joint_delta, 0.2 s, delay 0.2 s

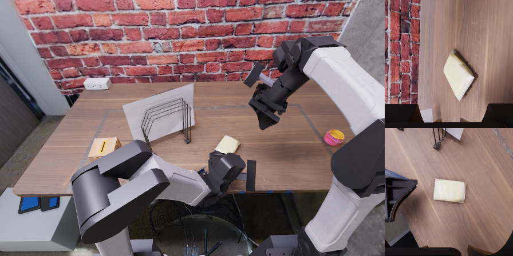R joints 6 104 111 -83 -19 -52, 350 -192 216, 20 35 -91, 87 -49 0, 59. L joints -59 102 43 27 -33 59, 319 -34 73, 84 -33 -44, -48 -4 -88, 27. Camera -73 53 630, 70 -1 -72, -2 -100 -1

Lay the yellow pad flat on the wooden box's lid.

R500500500500500500499 L515588508601550655505
